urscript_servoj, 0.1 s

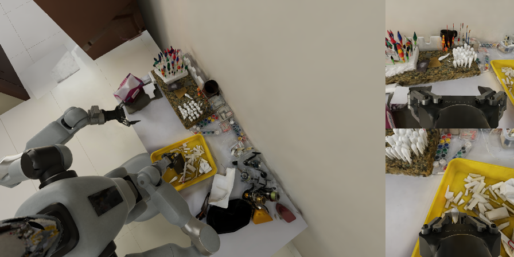R joints -12 66 -69 121 111 4 87, 345 22 91, 49 10 -87, 11 -99 -5, 17. L joints 129 -72 -73 -136 -29 30 30, 304 332 195, 80 -23 -56, -26 -97 2, 102. Camera 409 -52 1141, 10 14 -99, 83 -56 0
servoj([-0.2112, 1.1552, -1.1979, 2.1075, 1.9367, 0.0620, 1.5253]) # right
rq_move(214) # right
servoj([2.2438, -1.2619, -1.2800, -2.3799, -0.5055, 0.5195, 0.5271]) # left
rq_move(0) # left

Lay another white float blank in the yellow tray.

servoj([-0.1766, 1.1135, -1.2141, 2.1473, 2.0625, 0.0791, 1.5266]) # right
rq_move(225) # right
